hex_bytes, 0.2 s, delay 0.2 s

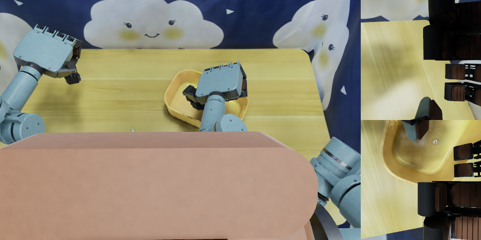R 123 742 433, 32 92 -23, -55 -2 -84, 53, tips -73 -70 111, -84 -133 118, -62 -146 116, -14 -81 61, 5 -92 52. L -292 679 497, -15 99 2, -10 -4 99, 21, tips -72 82 101, -70 109 105, -48 122 106, -12 82 60, 8 91 52. Camera 846, 1 90 44, 100 -1 0

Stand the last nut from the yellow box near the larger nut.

7B07BB80587B7B6850C2C800800800800800800800800800800800800800800800800800800800800800DA9800800800800800800800800800800800800800800800
